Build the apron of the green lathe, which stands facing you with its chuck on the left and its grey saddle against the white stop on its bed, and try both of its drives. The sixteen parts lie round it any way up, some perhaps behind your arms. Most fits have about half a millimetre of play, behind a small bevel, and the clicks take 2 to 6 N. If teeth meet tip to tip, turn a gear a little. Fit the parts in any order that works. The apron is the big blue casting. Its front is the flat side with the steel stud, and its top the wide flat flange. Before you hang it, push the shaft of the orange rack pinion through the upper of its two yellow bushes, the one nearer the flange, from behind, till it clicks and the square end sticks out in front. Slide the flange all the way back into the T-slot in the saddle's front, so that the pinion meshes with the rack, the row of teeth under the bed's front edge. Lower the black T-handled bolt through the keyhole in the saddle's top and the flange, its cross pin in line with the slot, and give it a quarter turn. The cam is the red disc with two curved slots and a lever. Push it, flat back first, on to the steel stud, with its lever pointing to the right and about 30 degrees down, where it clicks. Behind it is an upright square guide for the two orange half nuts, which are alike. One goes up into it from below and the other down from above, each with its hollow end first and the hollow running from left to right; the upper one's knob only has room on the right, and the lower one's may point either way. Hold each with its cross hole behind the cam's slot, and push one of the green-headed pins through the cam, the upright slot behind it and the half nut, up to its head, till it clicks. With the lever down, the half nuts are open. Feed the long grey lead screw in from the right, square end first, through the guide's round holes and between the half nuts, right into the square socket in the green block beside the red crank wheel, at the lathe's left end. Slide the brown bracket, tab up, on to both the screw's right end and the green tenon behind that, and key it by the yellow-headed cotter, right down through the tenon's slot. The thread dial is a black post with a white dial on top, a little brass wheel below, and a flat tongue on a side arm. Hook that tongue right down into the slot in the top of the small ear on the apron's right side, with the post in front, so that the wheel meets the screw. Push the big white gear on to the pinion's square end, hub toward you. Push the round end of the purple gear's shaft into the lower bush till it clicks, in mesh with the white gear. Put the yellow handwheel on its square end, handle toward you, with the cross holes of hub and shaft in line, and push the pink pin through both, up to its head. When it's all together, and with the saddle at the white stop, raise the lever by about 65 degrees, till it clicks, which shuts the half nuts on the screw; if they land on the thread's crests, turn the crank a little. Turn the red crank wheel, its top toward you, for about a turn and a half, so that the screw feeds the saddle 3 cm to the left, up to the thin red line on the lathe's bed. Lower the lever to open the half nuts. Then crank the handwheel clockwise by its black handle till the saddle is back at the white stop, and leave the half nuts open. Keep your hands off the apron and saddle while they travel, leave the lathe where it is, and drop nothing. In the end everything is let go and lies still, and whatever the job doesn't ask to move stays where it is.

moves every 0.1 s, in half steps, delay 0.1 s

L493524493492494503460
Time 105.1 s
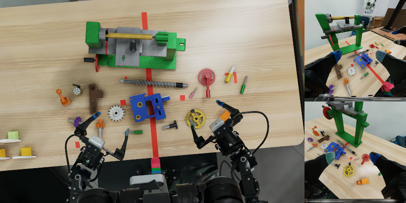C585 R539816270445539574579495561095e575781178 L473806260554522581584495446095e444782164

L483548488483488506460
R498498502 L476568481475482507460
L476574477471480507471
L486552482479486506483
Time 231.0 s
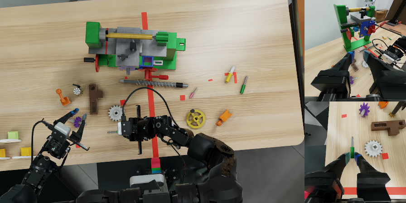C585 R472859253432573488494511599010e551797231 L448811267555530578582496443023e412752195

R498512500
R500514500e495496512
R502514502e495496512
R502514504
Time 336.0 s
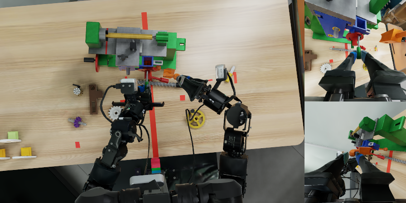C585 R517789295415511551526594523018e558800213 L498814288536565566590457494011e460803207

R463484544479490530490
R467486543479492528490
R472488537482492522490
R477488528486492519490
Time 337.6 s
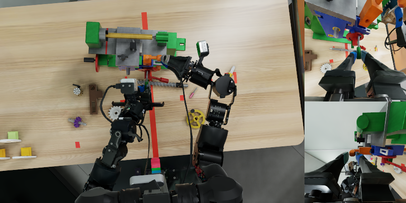C585 R506791308408496540494600498018e541798231 L498814288536566566590457494011e460803207

R502496502
hold
hold
hold
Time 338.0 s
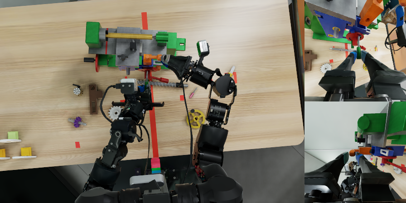C585 R506790308408495540494600499018e542797232 L498814288536566566590457494011e460803207

R500502502500496500490
R500506504500494498490
R502510504
R506512503
R504514500
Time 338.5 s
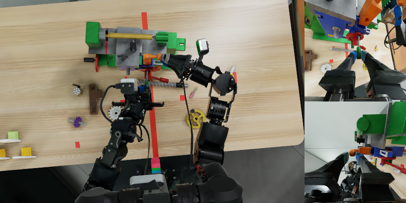C585 R505791309408495538494600499018e542797233 L498814288536566566590457494011e460803207

R504512500
R504512500
R504510500
R504508500
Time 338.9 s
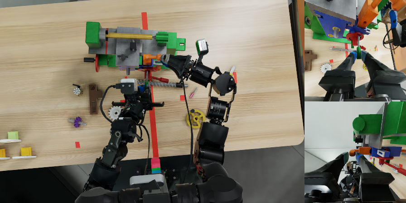C585 R505793309407495537494600499018e542797233 L498814288536566566590457494011e460803207

R504508500
R502506500
R502506500
R502506500
R502506500
R504506500
R502504500
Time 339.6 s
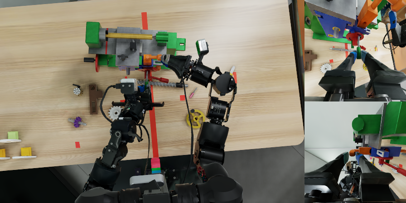C585 R506794309407495537494600499018e542797233 L498814288536566566590457494011e460803207

hold
hold
R502500498498500498490
R502500498496500496490
R502504498
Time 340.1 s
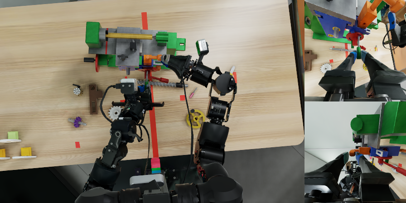C585 R506794309407496537495600498018e543797233 L498814288536566566590457494011e460803207

R502510500
R502512500
R502518500
R502520500
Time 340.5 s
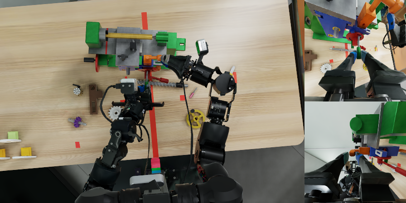C585 R506795309407497537496600499018e543797233 L498814288536566566590457494011e460803207

R502516500
R502514500
R502516500
R502514500
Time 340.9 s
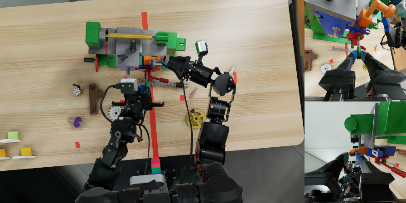C585 R506797309407497537496600498018e543797233 L498814288536566566590457494011e460803207

R502514500
R504516502500502500490
R502514502
R502512502
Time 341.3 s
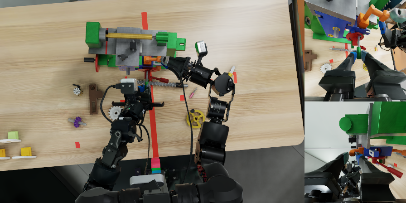C585 R506800309407497537496600499018e543797233 L498814288536566566590457494011e460803207

R504510502
R504508502
R504504502
hold
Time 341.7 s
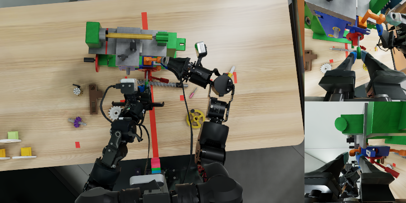C585 R506802309407497537496600499018e543797233 L498814288536566566590457494011e460803207

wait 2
L502504500498500502490
L504510502
L504508502
L502504500
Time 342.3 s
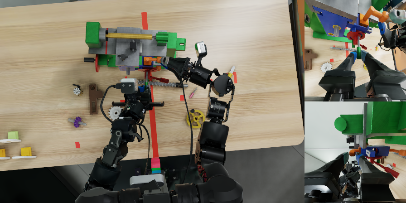C585 R506802309407497537496600498018e543797233 L497816288535567565590457495011e460803207

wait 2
L504494502
L506490505
L504492502
L502496502
